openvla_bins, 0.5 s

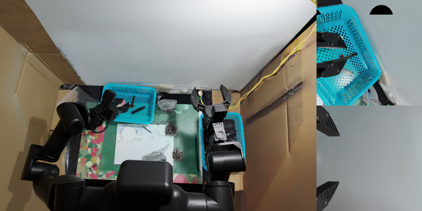R 212 -91 1025, -10 -85 52, 99 -10 2, 108. L -176 -11 1207, 33 -25 91, 83 54 -15, 29. Camera 1229, -1 -30 -95

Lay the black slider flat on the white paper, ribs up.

128 128 128 128 128 128 255 166 132 126 106 128 192 67
